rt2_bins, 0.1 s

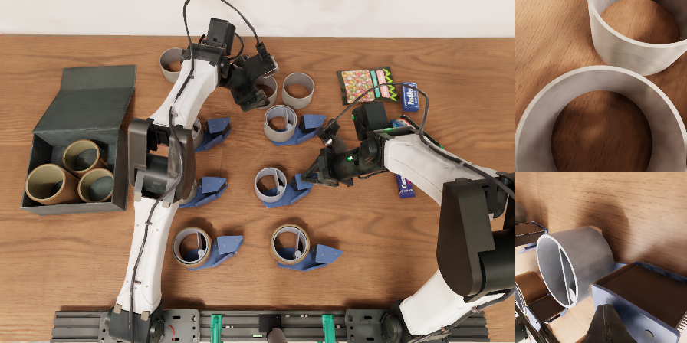R 314 -81 64, -2 72 -70, 2 -70 -72, 0. L 565 22 37, 22 -61 -76, -94 -34 0, 80. Camera 77 38 777, 33 -1 -94, -1 -100 1

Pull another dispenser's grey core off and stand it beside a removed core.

0 128 128 128 128 128 129 255 128 128 128 128 128 128 87
